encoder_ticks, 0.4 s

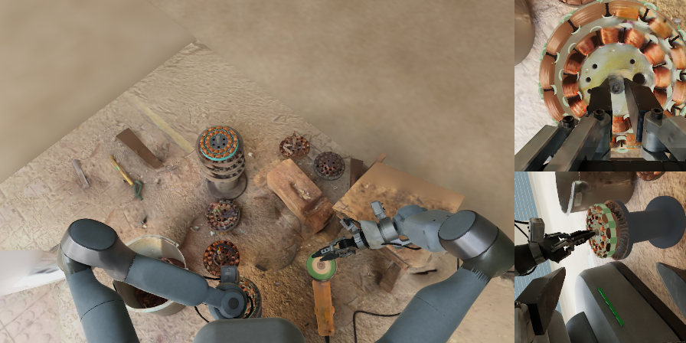R joints 43 47 -141 80 121 -27 -72, 353 -198 340, -21 87 -43, 9 -43 -90, 79. L joints -20 -61 93 -128 -145 -21 -70, 263 62 250, 20 1 -98, 0 -100 -1, 13. Camera 38 -19 1558, 45 -1 -89, -4 -100 -1
2537,2581,443,2956,3420,1738,1232,79,1824,1354,3111,595,400,1808,1256,13

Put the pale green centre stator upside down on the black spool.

2537,2581,443,2956,3420,1738,1232,80,1826,1338,3136,612,399,1796,1283,0
